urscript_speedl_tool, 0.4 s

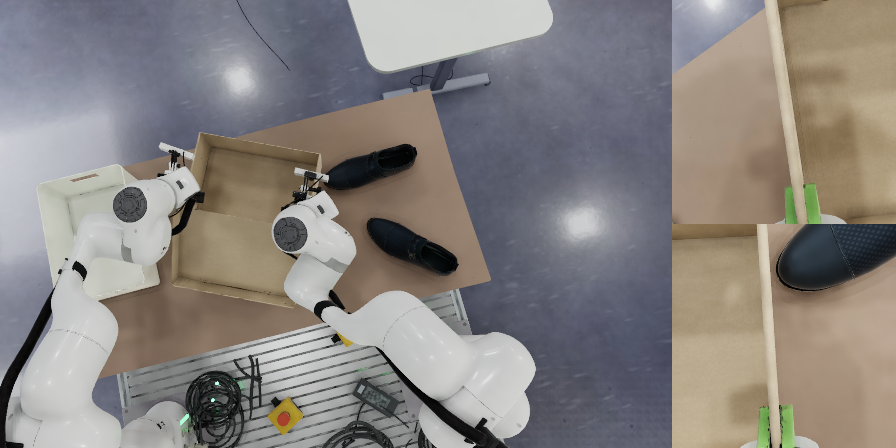R -68 1288 240, 6 95 30, 98 0 -17, 7. L -384 1290 297, 5 95 30, 98 0 -18, 7. Camera 1445, 0 99 16, 100 0 0

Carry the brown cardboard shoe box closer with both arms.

speedl(in_tool([-0.165, 0.010, -0.052, 0.00, 0.00, 0.00]), a=5) # right
rq_move(254) # right
speedl(in_tool([-0.164, 0.010, -0.051, 0.00, 0.00, 0.00]), a=5) # left
rq_move(254) # left
